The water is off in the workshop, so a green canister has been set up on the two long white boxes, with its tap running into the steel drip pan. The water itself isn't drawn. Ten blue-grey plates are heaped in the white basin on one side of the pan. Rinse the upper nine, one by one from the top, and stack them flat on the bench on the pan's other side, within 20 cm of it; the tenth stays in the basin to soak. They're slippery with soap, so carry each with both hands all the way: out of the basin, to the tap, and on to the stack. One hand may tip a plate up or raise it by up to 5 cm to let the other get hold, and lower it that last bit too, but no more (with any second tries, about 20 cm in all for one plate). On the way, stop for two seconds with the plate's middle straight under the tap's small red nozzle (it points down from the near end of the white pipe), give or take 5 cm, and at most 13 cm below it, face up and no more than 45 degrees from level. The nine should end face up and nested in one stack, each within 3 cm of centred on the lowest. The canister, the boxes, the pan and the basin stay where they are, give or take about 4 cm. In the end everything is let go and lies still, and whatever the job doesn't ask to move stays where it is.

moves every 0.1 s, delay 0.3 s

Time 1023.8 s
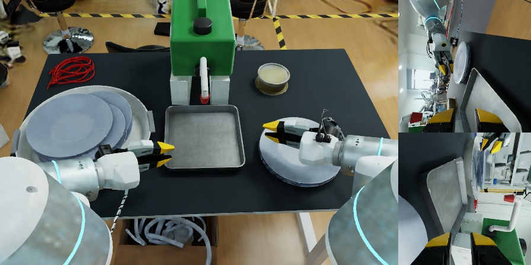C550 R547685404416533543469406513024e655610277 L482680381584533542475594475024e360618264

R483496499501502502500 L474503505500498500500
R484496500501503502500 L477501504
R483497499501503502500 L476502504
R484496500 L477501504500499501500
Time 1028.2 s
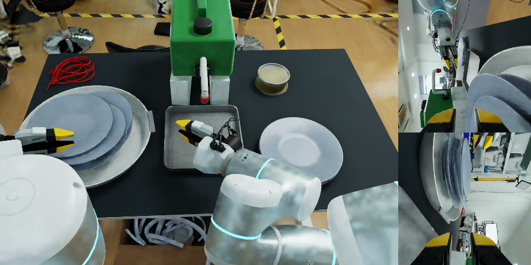C550 R485679401423524558480403514024e612679312 L417675388588525540478597488024e365586249

R485496500499496500500 L481503502
R485495500499496499500 L480502503
R485496500499495499500 L479502503501499500500
R485495500499495499500 L479501504
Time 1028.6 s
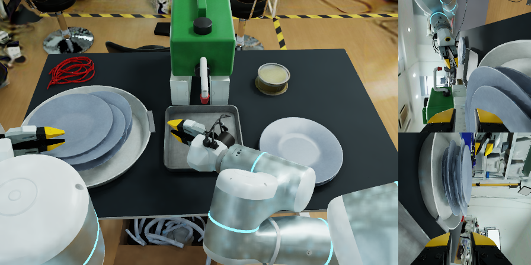C550 R479679401420526554478403514024e611677321 L410675389589524540479597489024e364585251

R486496500499495498500 L478502504
R485495500499495498500 L479501504
R485495500500495499500 L479501504500500500500
R485495500500495499500 L480501504
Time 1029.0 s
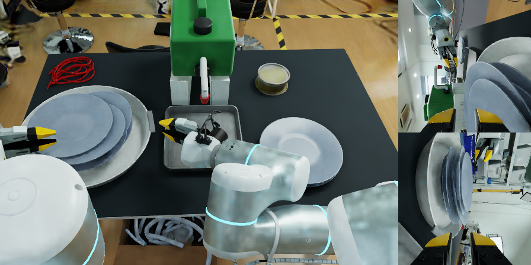C550 R474678401417529548475404514024e610673330 L404675390589523540479597490024e363586252

R486498500499496499500 L479502505
R486497501499497499500 L480502505
R486498501499497499500 L480502505
R485497501500497499500 L480502505501500500500
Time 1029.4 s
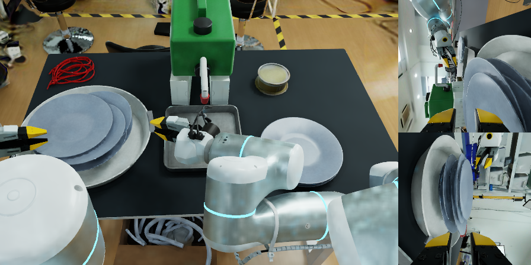C550 R468677400415531542472405513024e609668340 L398675390589523539479597490024e362586254

R485497502500497499500 L480502504
R485498501499497499500 L479503505
R490498502 L484501504
R490497502500499499500 L485502504
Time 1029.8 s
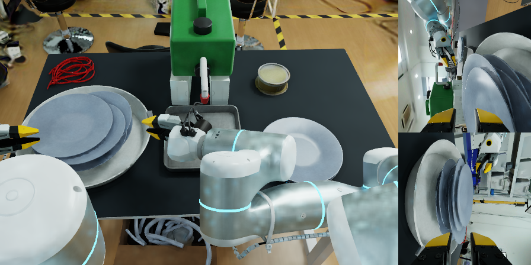C550 R462676400413533537470405512024e606665347 L393676391589522539480597491024e361587257

R488499501 L484503504
R485497501 L481504505
R485498501499499500500 L481504505
R486499501 L482504505
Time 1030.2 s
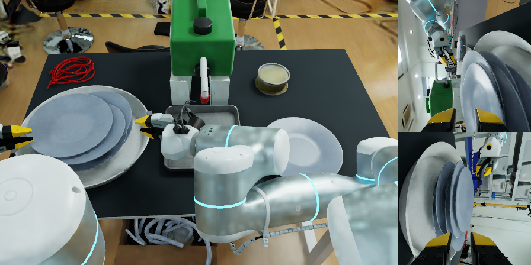C550 R458676400413534535468406512024e603663352 L388677392589522539480597491024e360588259

R488498502 L483504505
R489499501 L485503505
R491500501 L486503505
R491499501 L488504505
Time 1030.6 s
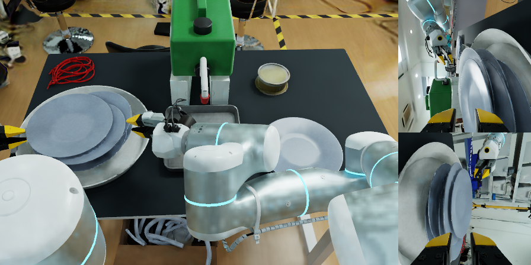C550 R452675399412534534468406512024e597663356 L382678393589522539480597491024e359590261

R492499501 L489505505
R493499501 L491504504
R493500502 L491504504
R493499502 L491503503
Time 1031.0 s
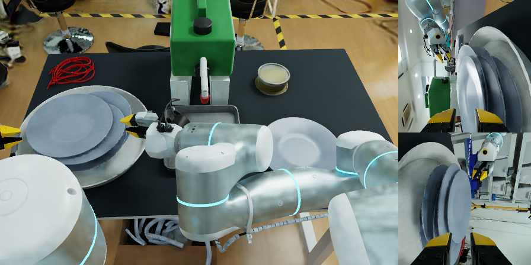C550 R449675399412534534468406512024e593664357 L379680395589522539479597491024e359591264

R495499502 L492503503
R495499501 L493503503
R496500501 L493503503
R496500501 L493503502
